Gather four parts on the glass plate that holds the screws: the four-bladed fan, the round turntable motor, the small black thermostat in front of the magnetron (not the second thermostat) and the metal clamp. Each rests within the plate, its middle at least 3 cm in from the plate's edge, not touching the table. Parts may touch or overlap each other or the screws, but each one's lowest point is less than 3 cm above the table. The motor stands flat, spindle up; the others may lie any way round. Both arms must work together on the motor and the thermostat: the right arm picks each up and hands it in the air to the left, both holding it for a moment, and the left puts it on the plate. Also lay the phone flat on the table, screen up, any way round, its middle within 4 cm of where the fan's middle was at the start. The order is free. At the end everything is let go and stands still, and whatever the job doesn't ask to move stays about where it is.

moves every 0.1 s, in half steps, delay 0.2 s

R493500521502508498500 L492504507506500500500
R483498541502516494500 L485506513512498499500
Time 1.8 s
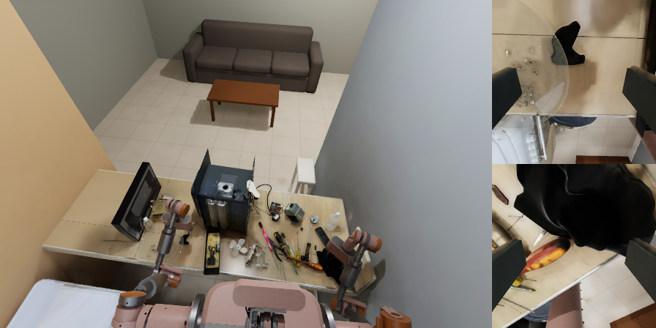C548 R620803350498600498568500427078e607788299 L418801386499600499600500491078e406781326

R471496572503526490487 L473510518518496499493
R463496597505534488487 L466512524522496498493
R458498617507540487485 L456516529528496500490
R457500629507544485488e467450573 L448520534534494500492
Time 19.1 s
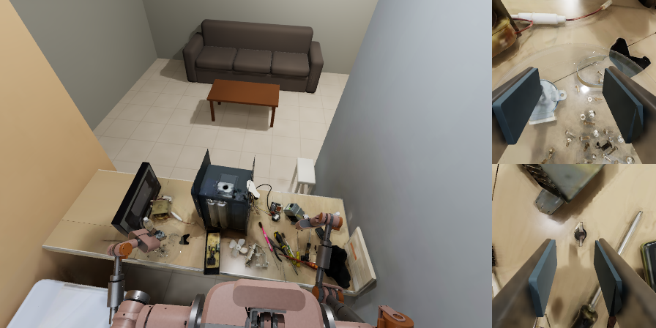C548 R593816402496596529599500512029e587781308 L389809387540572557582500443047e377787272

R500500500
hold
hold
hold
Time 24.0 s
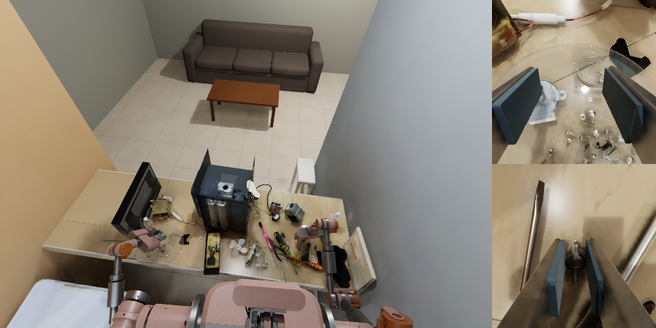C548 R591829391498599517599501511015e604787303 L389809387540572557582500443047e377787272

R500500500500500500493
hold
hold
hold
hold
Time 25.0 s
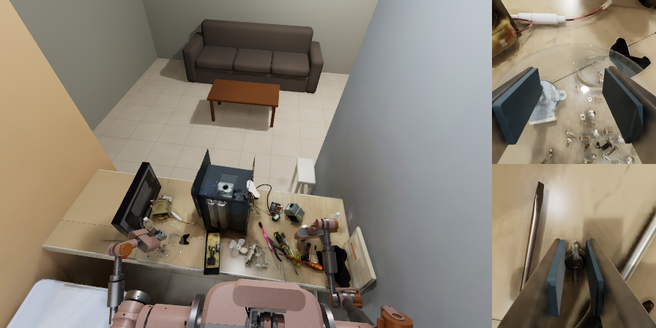C548 R592828390498599516599500511015e606786304 L390810387540573555583497444047e377787275

R488420477497508508490 L580490494457504491500
R462432473487522521490 L606484492449504492500
R438450468480534533490 L622482489443502490500e531488630
R425462467477538540490e463486515 L629480487449498492494e559496618
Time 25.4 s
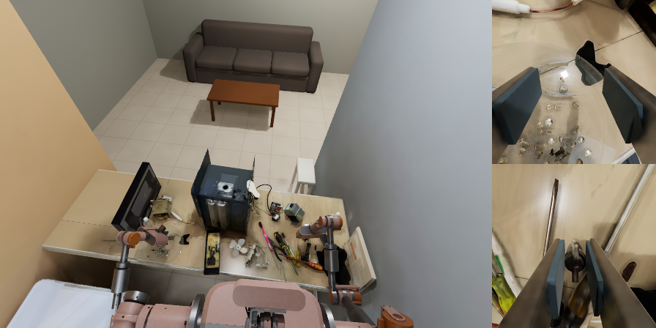C548 R588814385492599512600508502015e604784307 L406808385546584530582474449047e377785290

R423470467475540542490e468490506 L631480487455494493494
R426472469475538542490 L633480483464490497492
R423472467475540542490 L633480481470484500494
R424472469475540542490 L631480477478482500492
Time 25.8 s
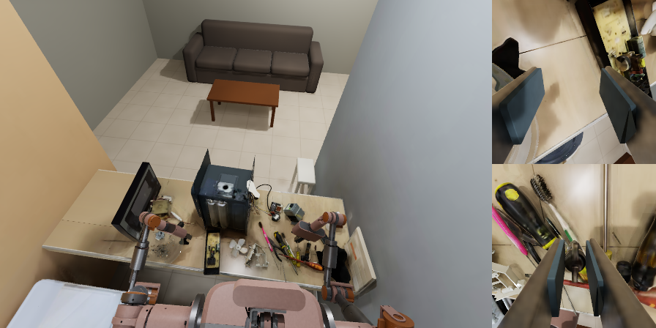C548 R573807379465594501589534469015e595782308 L432805381549587503583454468038e388784310

R421472467475540542490e464508470 L633480475484484499494
R434476471479534538490e479512465 L630480473488486497495
R444482474482528531490 L630478473490490495500e599510507
R459486481486522523490 L628478473493492492500e586506502
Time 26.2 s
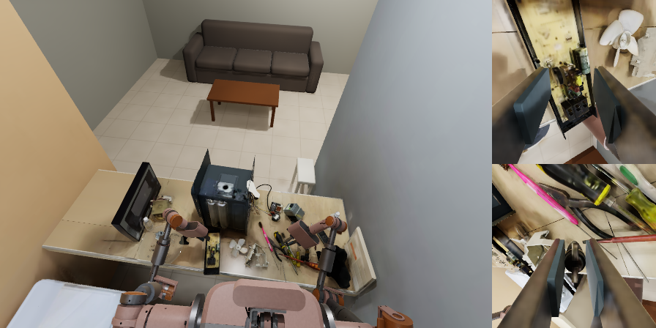C548 R558802372439579499563547438015e585782304 L459801376549587497586451487030e406786316

R465488484489516519490 L632476473495494490500
R483494493495508510490e521516482 L632476473497496488500
R496498498e543520491 L630476471499498486500e542500497
R502504498 L628476471499498486500e526498500
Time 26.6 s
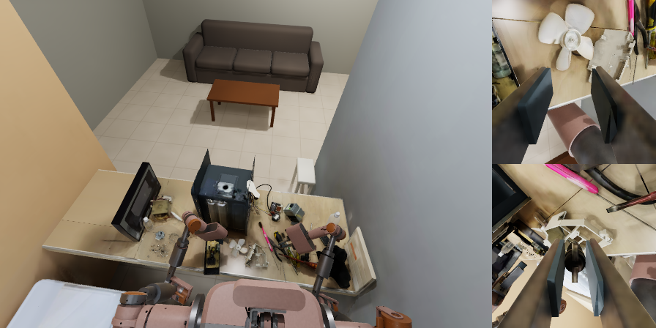C548 R550799369429570502547550427015e581784299 L485797371554584496584445494029e422787316

L626480469499498488500
Re534510498 L626478471501498488500
Re544514497 L628476471501498486500e536494501
L628478471499498486500e525492510
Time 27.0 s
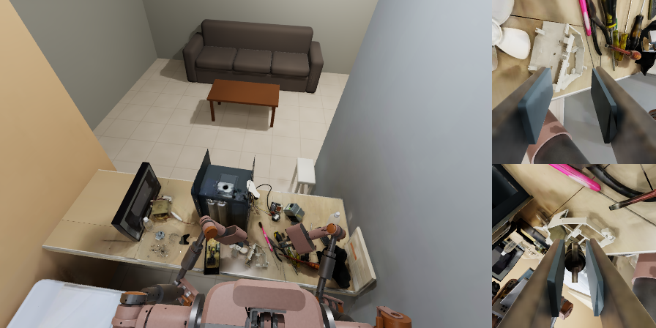C548 R550799370429570502547550427015e587786298 L512792366562578498578438497029e432787315

L624484471501500488500
L607502482499500490500
Re548512499 L596516491499500492500e517490511
Re554512498 L566530499e490490527
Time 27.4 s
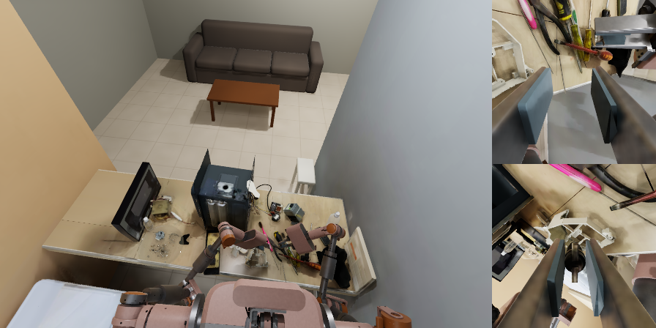C548 R551799369429570502548550428015e591787298 L538789360570572498572430498029e439786315

L540534503
L518520505
L506506502e493496511
Le491498511
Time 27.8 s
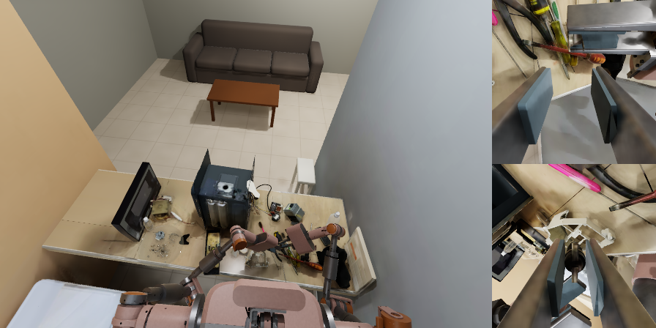C548 R551799370429571502548550428015e595788298 L547795361570571498571430499029e440784317

hold
hold
hold
hold
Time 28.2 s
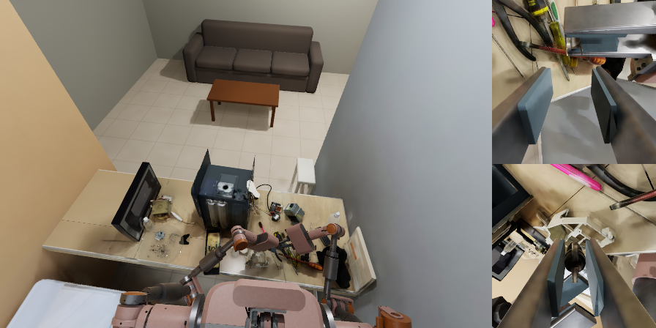C548 R551799369429570502548550428015e596788298 L547795361571571499571429499029e439784318

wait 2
L507504508
L513510517
L515514519e479482540
L515514519500498502500e471478550
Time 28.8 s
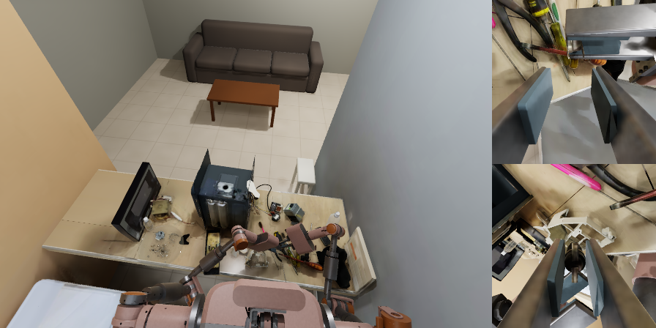C548 R551799369429570502548550428015e596788298 L548796362570571499571430499029e439783320

L505510512
L500504504
L500500500500500500471
L500500500500500500471
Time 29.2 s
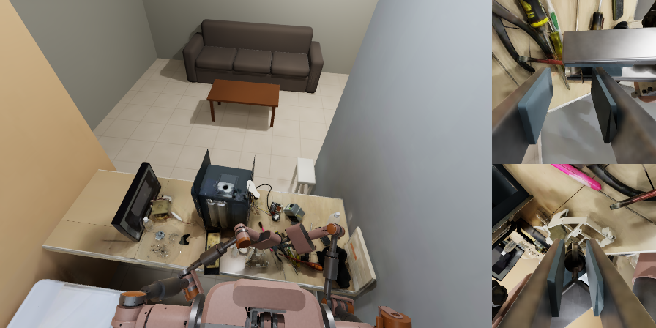C548 R551799369429570502548550428015e596788298 L550798365570572499572430499029e436781325

L502500500500500500491e483492519
L500500500500500500491e483492517
L498500502500500500491
hold
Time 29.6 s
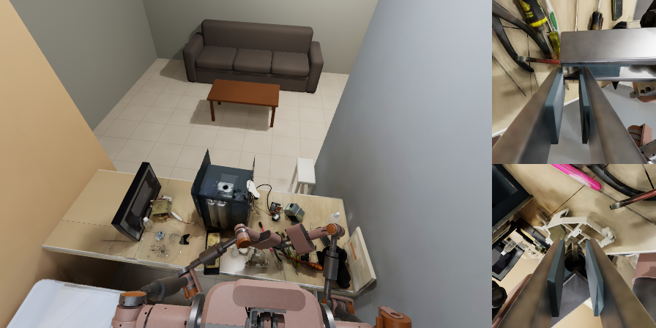C548 R551799369429570502548550428015e597788298 L551797365570571499571430499010e435780327

hold
hold
R500500500500500500518
R500498500500500500518
R500498500500500500508
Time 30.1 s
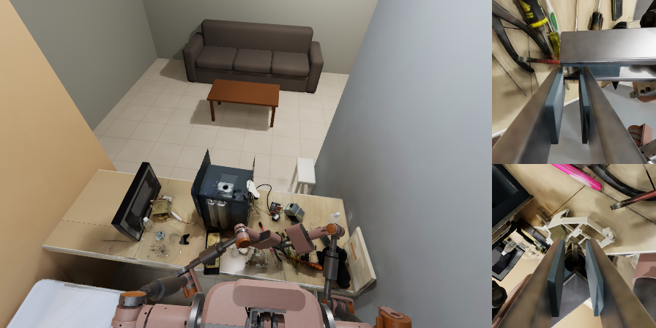C548 R550799369429570502548550428023e597788298 L550797365570571499571430499010e435780327

Re514502499
R513496511500500498512e529500510
R526494522502500496512
R519474535505502486518
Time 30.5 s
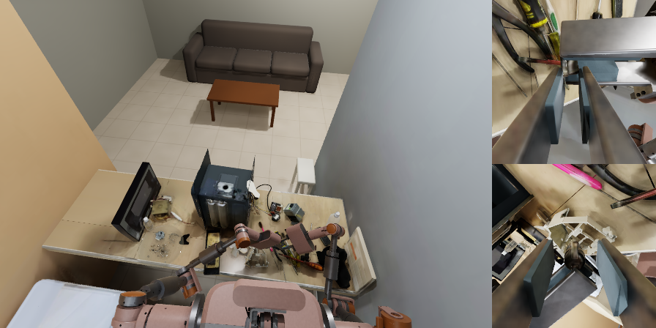C548 R551799370429571501548550428041e598787300 L550797365570571499571430499010e435780327

R507454544506504473515
R499452538508502475511
R496460530509502479507e518474549
R497478516503502490500e520486527
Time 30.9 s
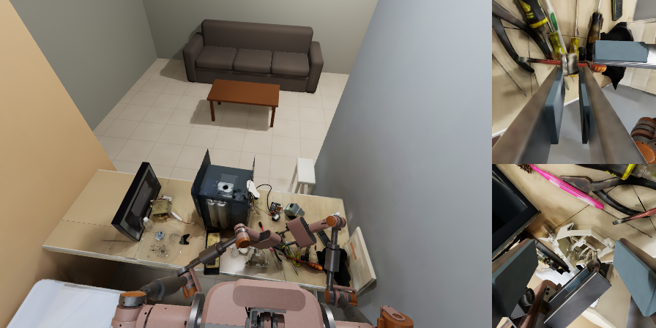C548 R554792378440580506553545428064e601784308 L550797365570571499571430499010e435780327

R498494504
hold
hold
hold
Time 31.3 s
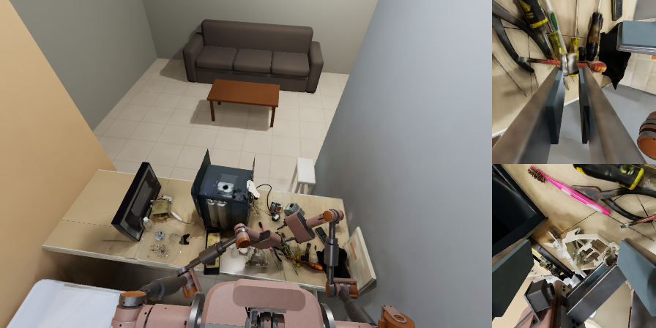C548 R553789380444582507555544429066e603781313 L550797365570571499571430499010e433780328

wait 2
L480502503500504502491
L458502507502506506491
L427502513505508510491
L405500519505512512491e427480539
L385502524505516516491e415472544
L372502527507518518491
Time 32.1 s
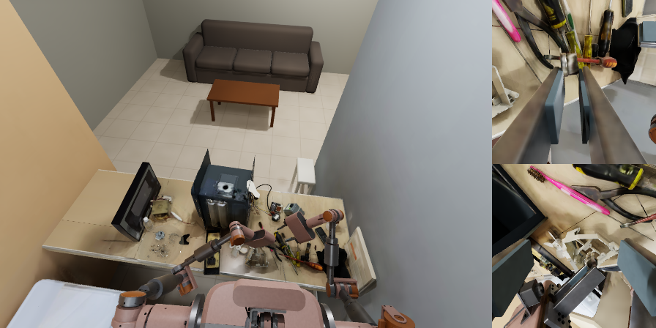C548 R553789380444582507555544429066e603781313 L537798367566575496575434493010e425778332

L366502528507516518491
L364502530507516520491
L364502530507516520491
L366500528505516518491e428476507
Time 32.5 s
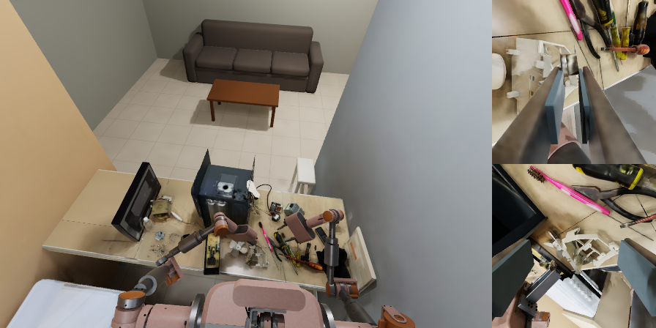C548 R554789380444582507555544429066e603781313 L510799372554584492581445479010e408772338

L363502526507516518491e428478501
L365504524507516518491
L363508520509518517491
L363512518513520515491
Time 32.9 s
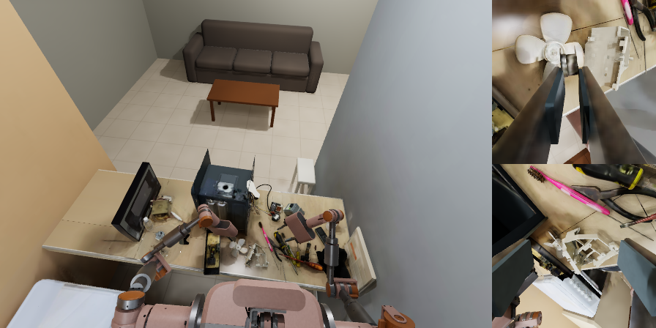C548 R554789380444582507555544429066e603781313 L482799377542590490583457465010e391766339

L362516510515520515491
L362518506515520515491e415486458
L364524500517522513491e414488444
L367526497519524511491
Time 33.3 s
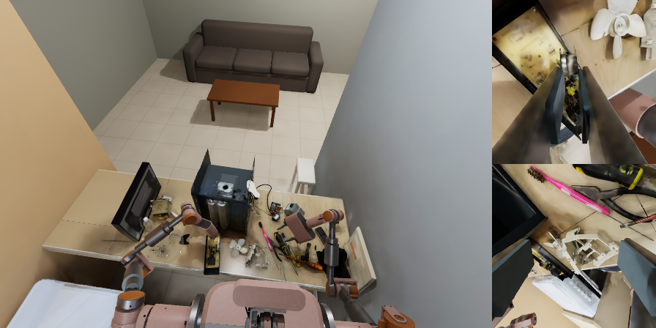C548 R554789380444582507555544429066e603781313 L455802379531595494580471447010e373761334

L367530493521524511491
L363532490521524511491
L367532487521524509491
L365534488521524509491
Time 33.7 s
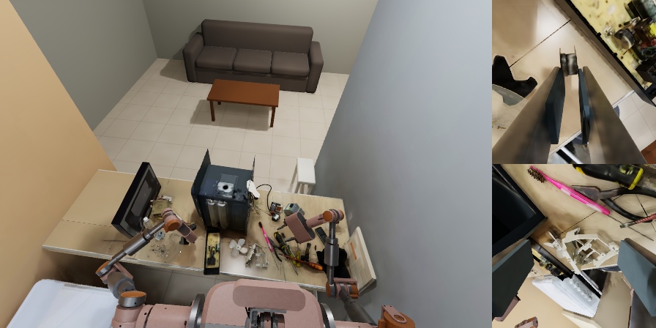C548 R554789380444582507555544429066e603781313 L427808378524597503569485429010e354755319

L385540484517518509491e433460410
L410548480511512507491e454474423
L440550480506508504491
L459546483
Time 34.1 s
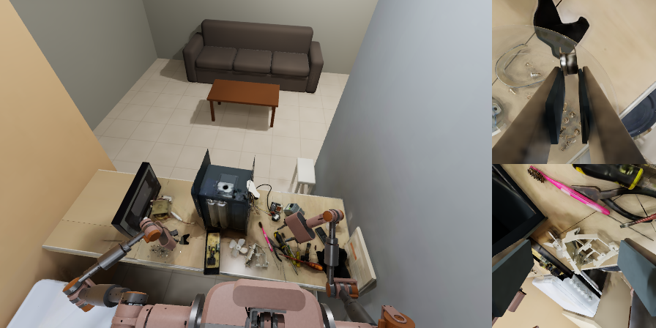C548 R553789380444582507555544429066e603781313 L404815376520597513557499418010e340748303

L475540484
L481534485
L489518493500500500519
L496506496500500500519
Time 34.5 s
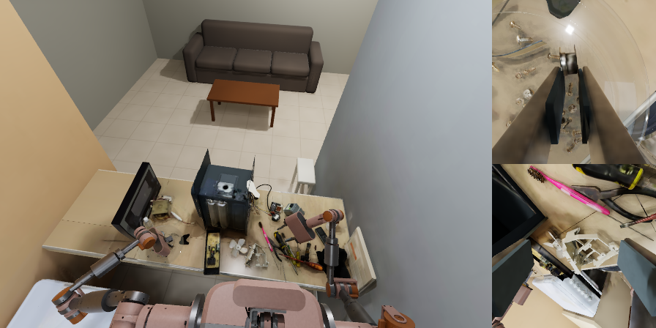C548 R553789380444582507555544429066e603781313 L399824372520597513556500417010e337746296

L500500500500500500508
hold
hold
hold
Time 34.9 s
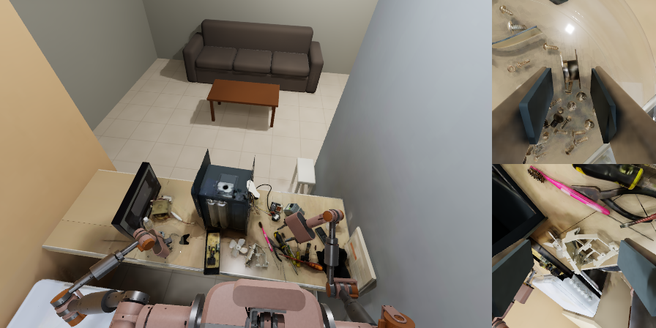C548 R553789380444582507555544429066e603781313 L398825372520597513556500417028e336746295

hold
L500478502
L502456504
L537444511498486502507
L569442517494474504507
L608454520492466505512
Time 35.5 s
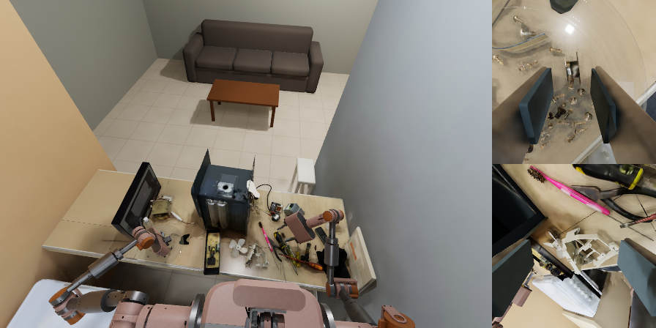C548 R553789380444582507555544429066e603781313 L399818373517598513561500421033e339747300

L632470525490458505510
L644476524490458505512
L646478520492460505510
L645480514494462504510
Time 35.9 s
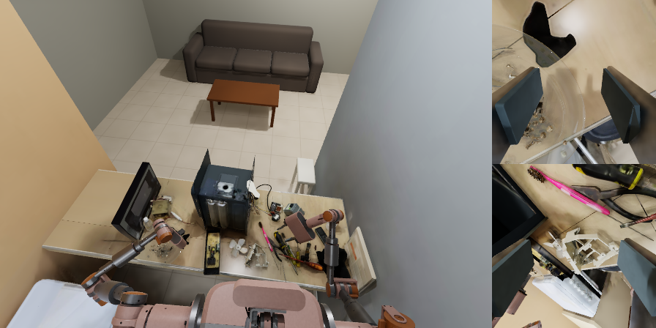C548 R553789380444582507555544429066e603781313 L423811377510599510583497445052e357760317

L649486505494464502507e661552571
L646492500496468502506e660542551
L648494494498472502505
L643498486500476502500
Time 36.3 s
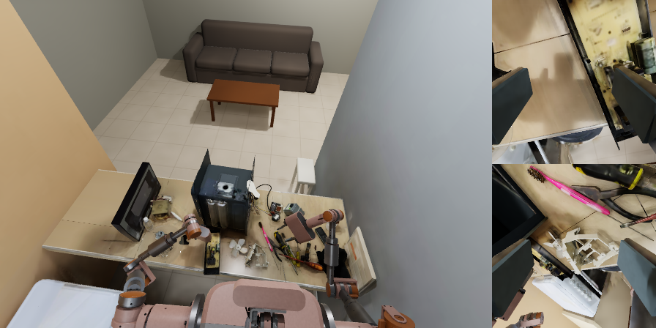C548 R553789380444582507555544429066e603781313 L452808379504600508596499472064e388770332

L645502482502478502500
L631504479502482502500e632516497
L617504480502484500500e620510490
L591504484500488500500
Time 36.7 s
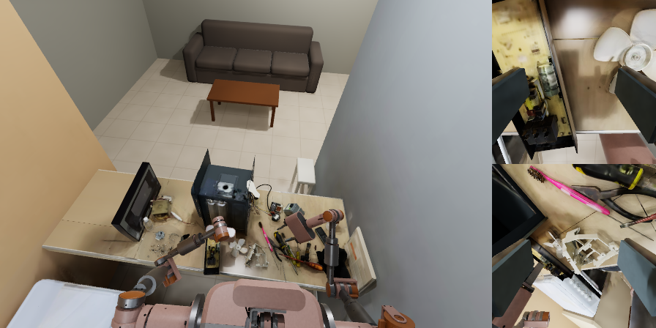C548 R553789380444582507555544429066e603781313 L481808376500599510599501489066e415774337

L565504487500492500500
L534500494
L510500497
hold
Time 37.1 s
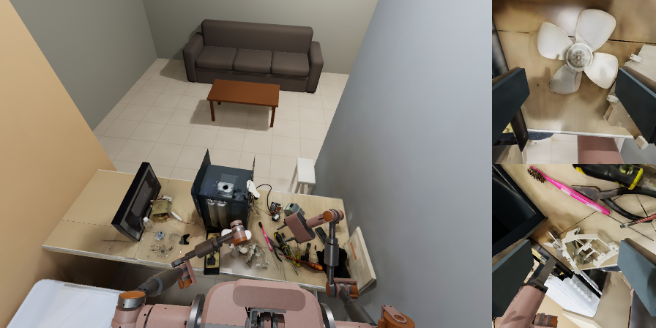C548 R553789380444582507555544429066e603781313 L495809373500599510600500496066e429775335

hold
R502502502502500500500e500502498
R506504506506498498500e500502496
R511508511510496497500e497504492
R515510519516496495500e493506488
R522514523520494493500e491508485
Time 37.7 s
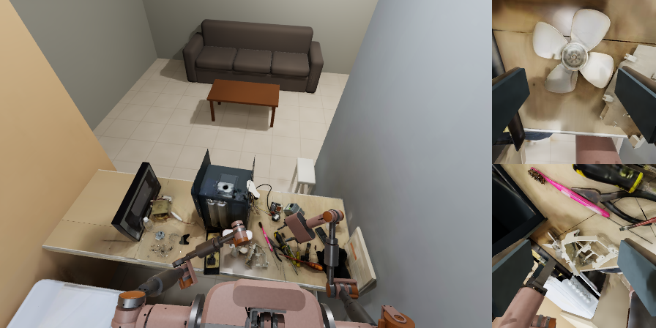C548 R555790381445583509557546431066e602782312 L495809373500599510600500496066e430775335

R530518526521492490500e491510483
R538520529523492488500e488510479
R544522531527492486500e488512477
R552524528527492482500e488514473
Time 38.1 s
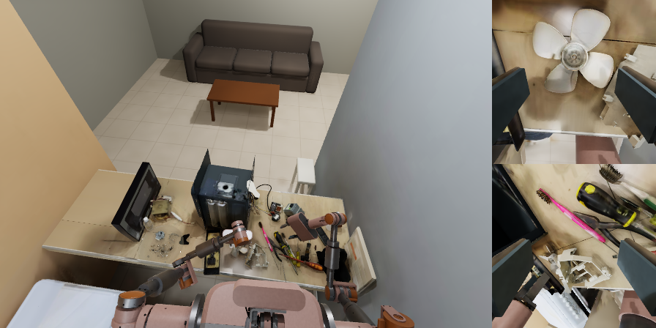C548 R561794386450584520565552444066e601783308 L495809373500599510600500496066e430775335

R560528526527490478500e486512473
R570530525526490476500e484512471
R576530521522490472500e484512471
R581532514520490469500e486510471
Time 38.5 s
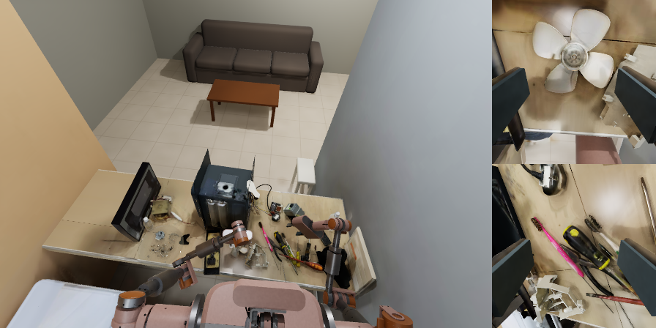C548 R574799392461586534577550461066e598786303 L495809373500599510600500496066e430775335

R587532508518488467500e486512469
R590532502516488467500e486510469
R590530496512488467500e486510471
R587528488508488465500e486508473
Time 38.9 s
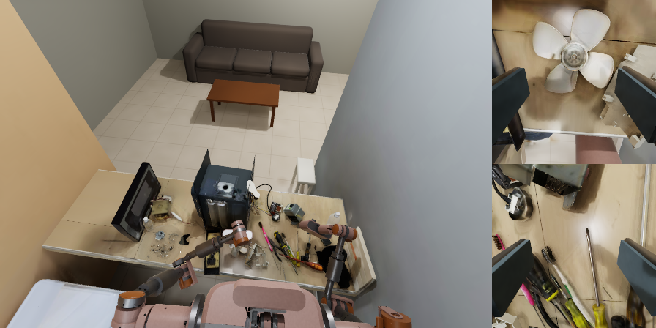C548 R592806395479588543591533476066e595788297 L495809373500599510600500496066e430775335

R585526484504490468500e488506475
R579524480502490470500e488506477
R573520479500490472500e490506479
R563518480498492476500e493504480
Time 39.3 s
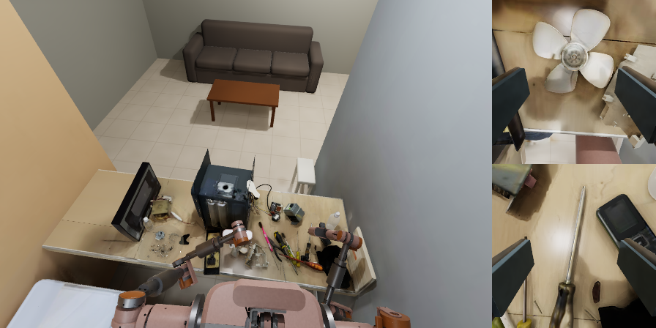C548 R610812392497589546599510487066e593790292 L495809373500599510600500496066e430775335

R549514482499494482500e493504484
R535508485499496486500e493502488
R521504490499498492500e495502492
R508502495e500500498
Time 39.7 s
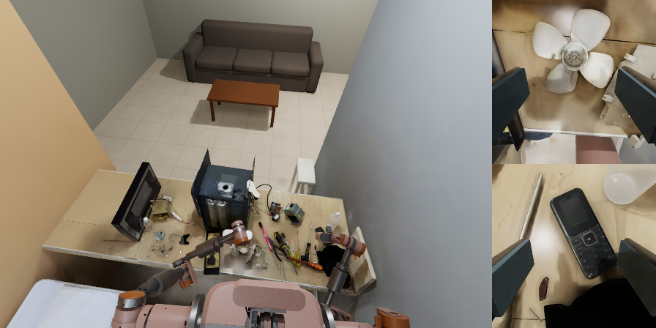C548 R621814388507589545600495493066e591790289 L495809373500599510600500496066e430775335

hold
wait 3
R501512510 L502514502496500500500
R501526520 L502528506492500501500
R504534526498502500507e544508501 L503544510488500501500
